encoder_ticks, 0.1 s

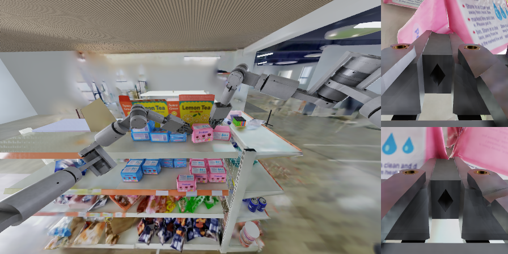R joints 22 67 7 -62 83 85 48, 744 -137 478, 49 11 -86, 21 -98 -1, 0. L joints 13 74 -45 -89 -52 70 -77, 720 9 459, 48 -67 -56, -22 -71 67, 0. Torso joints 151. Base. Camera 96 -1 792, 90 2 -44, 1 -100 -1
2297,2811,2130,1343,2994,3015,2594,0,2194,2891,1537,1039,1454,2845,1173,0,151,0,0,2048

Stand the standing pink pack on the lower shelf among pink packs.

2303,2804,2128,1316,2999,3023,2622,0,2193,2891,1539,1020,1456,2859,1161,0,151,0,0,2048
